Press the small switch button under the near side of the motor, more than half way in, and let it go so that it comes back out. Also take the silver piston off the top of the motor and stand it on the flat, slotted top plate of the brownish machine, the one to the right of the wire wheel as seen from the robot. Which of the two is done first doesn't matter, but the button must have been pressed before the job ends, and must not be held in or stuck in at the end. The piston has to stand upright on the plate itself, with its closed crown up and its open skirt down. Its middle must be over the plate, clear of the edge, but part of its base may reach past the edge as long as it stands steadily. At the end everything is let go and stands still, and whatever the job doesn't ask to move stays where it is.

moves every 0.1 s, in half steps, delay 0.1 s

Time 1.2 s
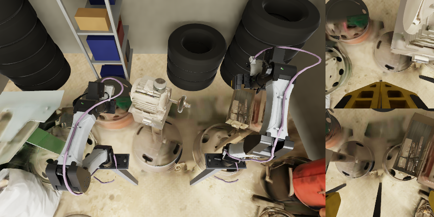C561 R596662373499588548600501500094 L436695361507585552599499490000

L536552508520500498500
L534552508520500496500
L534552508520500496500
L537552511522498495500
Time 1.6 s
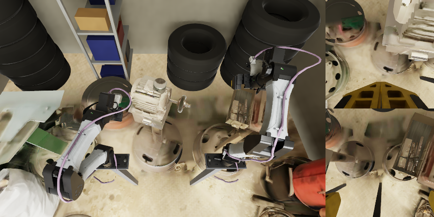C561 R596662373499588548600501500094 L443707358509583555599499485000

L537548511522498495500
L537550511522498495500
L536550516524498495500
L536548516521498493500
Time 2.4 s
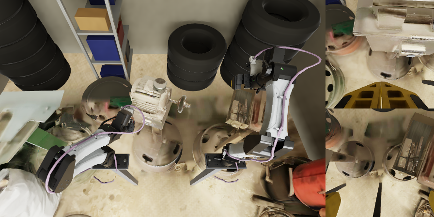C561 R596662373499588548600501500094 L455732354513579560597501477000

L546542526526498488500
L549536529527498487500
L553536530529498485500
L559528536532498482500
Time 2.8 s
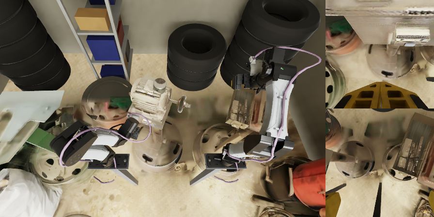C561 R596662373499588548600501500094 L459746352513579560596505473000

L557522537533498479500
L550498539531496478500
L548486540530496476500
L543486539528496477500
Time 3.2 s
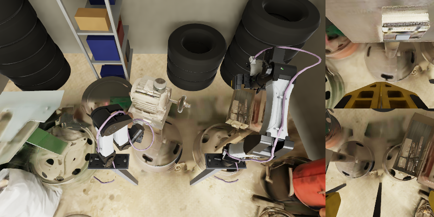C561 R596662373499588548600501500094 L464755353515576564596506471000

L536502527521498485500
L529504520517498488500
L530494522517498486500
L525496519515496489500
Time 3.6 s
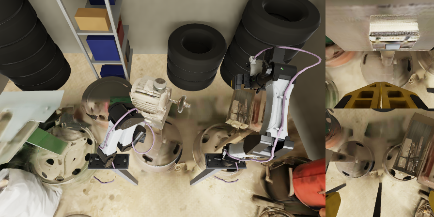C561 R596662373499588548600501500094 L468758355519571568595503470000

L517500514512496492500
L514504510509498495500
L509504510507498496500
L507504508507496496500
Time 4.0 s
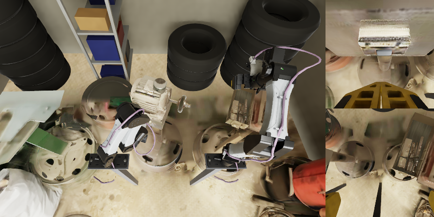C561 R596662373499588548600501500094 L471760356521568570595501470000

L504500507505496496500
L503498503506498498500
L501494504506498498500
L499496503
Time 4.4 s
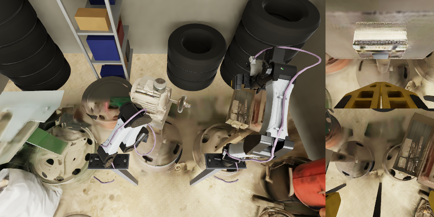C561 R596662373499588548600501500094 L473760357522566571595500470000

L497498503
L494500502
L496500501
hold
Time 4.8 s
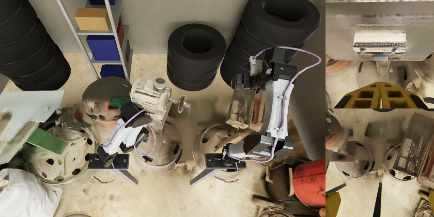C561 R596662373499588548600501500094 L472760357522565572596500471000

hold
hold
hold
hold
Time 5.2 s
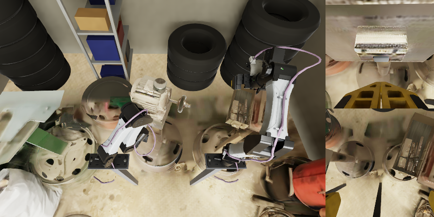C561 R596662373499588548600501500094 L472760357522565573596501471000

hold
L501504504
L503506510
L503506510
L506506513
L505506515
L504506513
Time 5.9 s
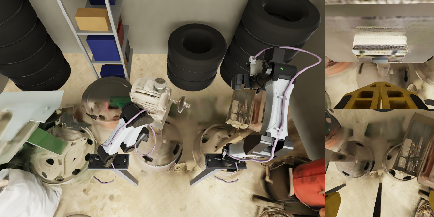C561 R596662373499588548600501500094 L473760358522564573596501471000

L506508513
L506510513
L505510511
L505510511494502502500
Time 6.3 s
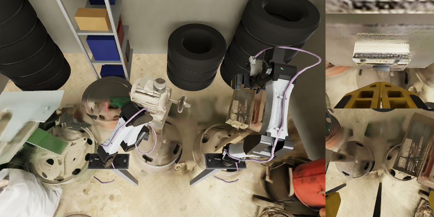C561 R596662373499588548600501500094 L474760361521563574596500472000

L505510511494504502500
L503510510494504502500
L504506511496504501500
L508506512496504501500
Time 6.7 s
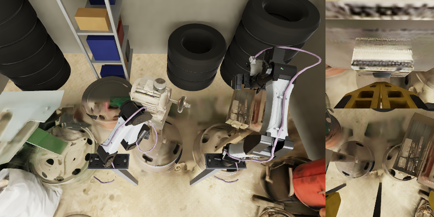C561 R596662373499588548600501500094 L474761362521564574596500473000

L508506512
L510500512
L510494512
L515488516
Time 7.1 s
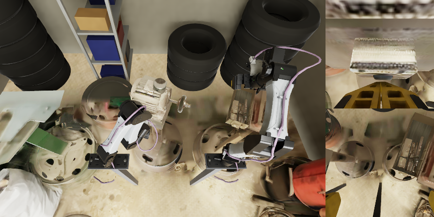C561 R596662373499588548600501500094 L474762363520566573596501472000

L519482519
L521478521
L524474524
L525472526503502495500
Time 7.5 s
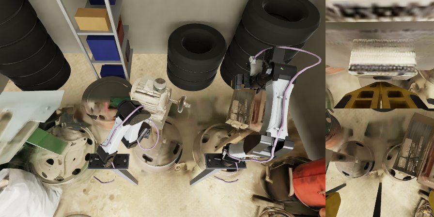C561 R596662373499588548600501500094 L474762363519567572596503472000

L525472528505502494500
L525472528505502494500
L528468531506502492500
L532466534508502491500
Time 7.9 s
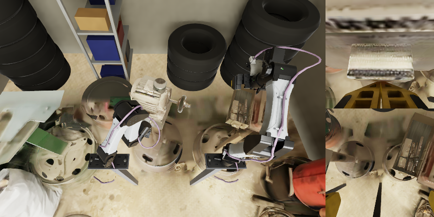C561 R596662373499588548600501500094 L474761364517569570596504472000

L535462537507502489500
L538458541508502487500
L500500500500500500500
L500500500500500500500
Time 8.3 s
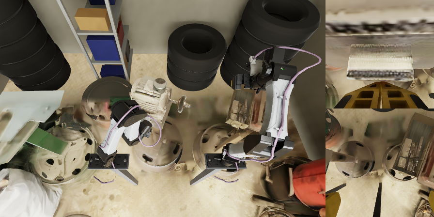C561 R596662373499588548600501500094 L474761364516571568596506471000

hold
L502494506
L497488490
L493484477
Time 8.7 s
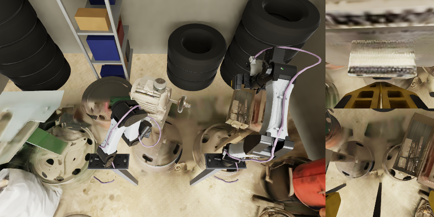C561 R596662373499588548600501500094 L474762363516572568596506471000

L493484477
L497458476505498494540
L497434476505498494540
L500442481505498494540
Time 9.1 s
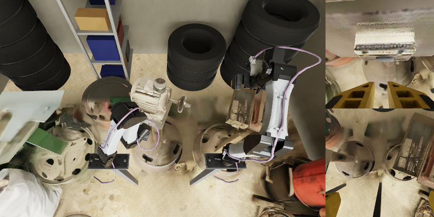C561 R596662373499588548600501500094 L472759358516572568595507471027

L495470489500496500540
L487506492494496506540
L484514490492496509530
L492508494495498504513
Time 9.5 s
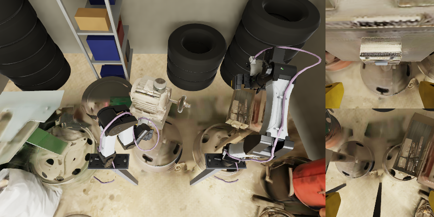C561 R596662373499588548600501500094 L472753357518569570596505471085

L495504497497498503505
hold
hold
L503496503
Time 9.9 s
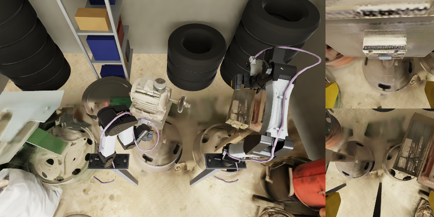C561 R596662373499588548600501500094 L471754356515572568596506472094

L506494505
L506494505
L506494505
L503498501
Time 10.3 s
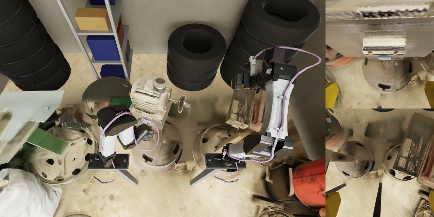C561 R596662373499588548600501500094 L471754356515571568596506472094

hold
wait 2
R470504503503492501500
R440506508505484503500
R421508510508480504500
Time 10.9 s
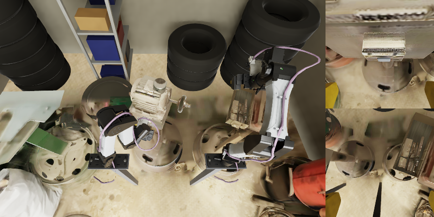C561 R594663374498588547600501502094 L472754356516571569596506472094

R418500511512482505500
R420496512516486505500
R423496514516486505500
R421496516516486505500
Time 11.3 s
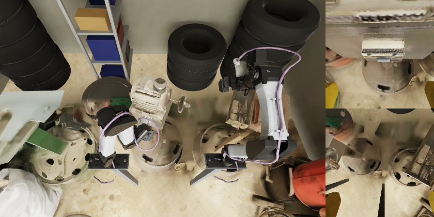C561 R579665374489587548598503517094 L472754356516571569596506472094

R422496518516486505500
R424496517516488505500 L497502499
R422496518517486507500 L497502499
R420494519517486507500 L497502499
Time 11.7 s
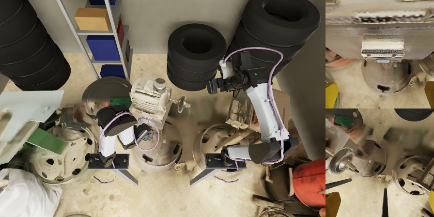C561 R564667375480584550595504531094 L472754356516571569596505472094

R422492520517486507500 L497502499
R419492521517486507500 L497502499
R417498524515486508500 L497502499
R418502526513486508500 L497502499
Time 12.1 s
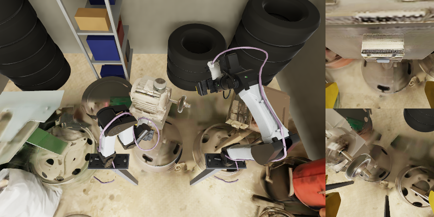C561 R552667376473581552591505541094 L472754356516571569596505472094

R416506526513486507500
R414504527513486508500
R415502524513486508500
R414502527513484508500
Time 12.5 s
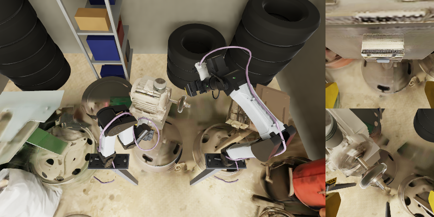C561 R539669377465578552586505551094 L472754356516571569596505472094

R412504525513484508500 L497502499
R412502525513484508500
R409500524515482508500
R409498524515482508500
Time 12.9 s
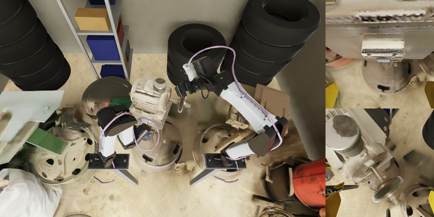C561 R524672379457575550579505561094 L472754356516571569596506472094

R413492525516482510500
R436486522515486508500
R444476522514490510500
R445472519514492510500
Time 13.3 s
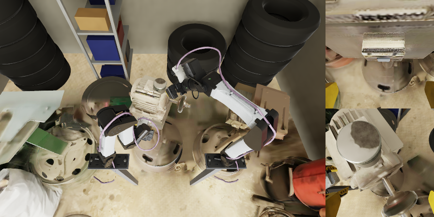C561 R515675380453574548575504566094 L472754356516571569596506472094

R445474517513492508500
R450480515511494507500
R459480515509496508500
R465478515509496508500
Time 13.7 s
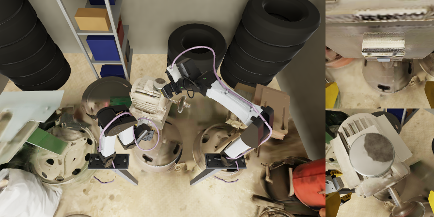C561 R509675381450572547572504570094 L472754356516571569596506472094

R467478515509498508500
R467480515508498506500
R466480513508498506500
R471482513508498506500
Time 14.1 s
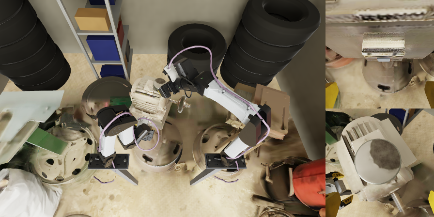C561 R506675382448572547570504571094 L472754356516571569596506472094

R479480513508500506500
R483480514508500506500
R485480513508500506500
R485480513508500504500
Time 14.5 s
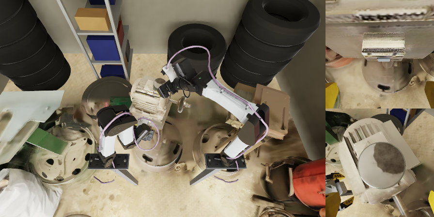C561 R504675382448571547570504571094 L472754356516571569596506472094

R487482512508500504500
R487482510506500505500
R490484507506500505500
R494490506
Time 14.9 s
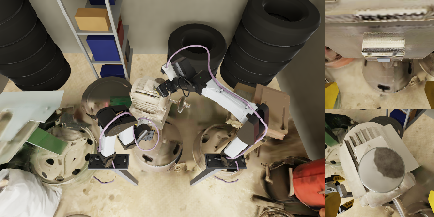C561 R503673383447570548570504572094 L472754356516571569596506472094

R495494504
hold
hold
hold
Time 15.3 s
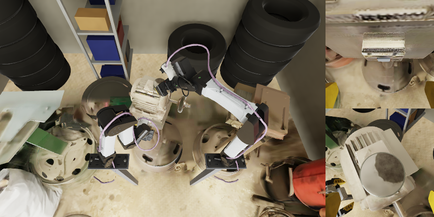C561 R502672383446568549570503572094 L472754356516571569596506472094

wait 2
R487520512
R476538522
R477538522
R477540520
R479532519
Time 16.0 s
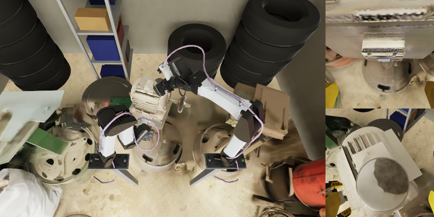C561 R499677387446569549570503572094 L472754356516571569596506472094

R478534517
R482536516
R487530512
R490524509
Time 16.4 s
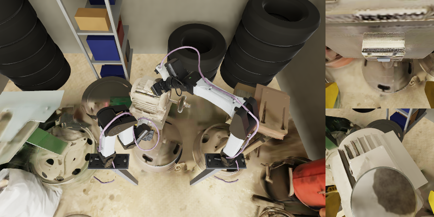C561 R496681389446568549569503572094 L472754356516571569596506472094

R492522507
R492524507
R494524506
R495524504
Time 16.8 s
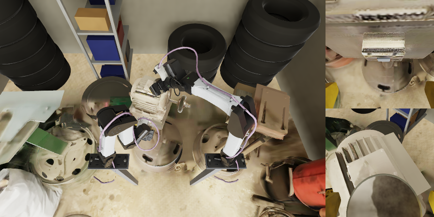C561 R494683391446568550569503572094 L472754356516571569596506472094

R495522504
R497518503
R500516500
R502514499
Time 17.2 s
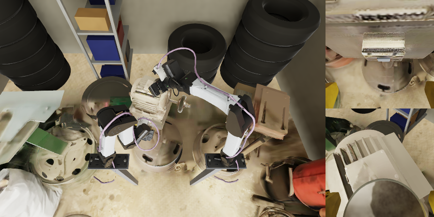C561 R493685392446568550569503572094 L472754356516571569596506472094

R501510497
R501510497
R503512497
R503512497497500499460
R503512497497500499460
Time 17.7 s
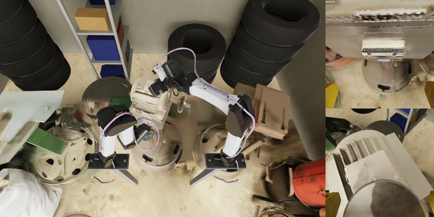C561 R493684392446568550569503572077 L472754356516571569596506472094

R503512497497500499460
R504512499497500497460
R504512499497500497460
R503512497497500497460
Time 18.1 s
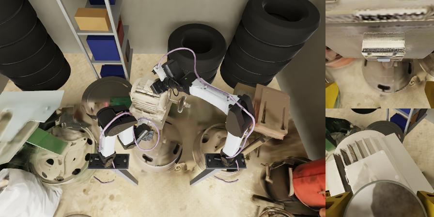C561 R493684392445568550569503572068 L472754356516571569596506472094

R503510497
R503510497
R504510499
R504510499
R503510497
R504510499
R504510499
R503510497
R503510497
R503510497
R504510499
R503496497
R503482497
R532458496497510499490
R561434494497518499490
R587434490497524499490
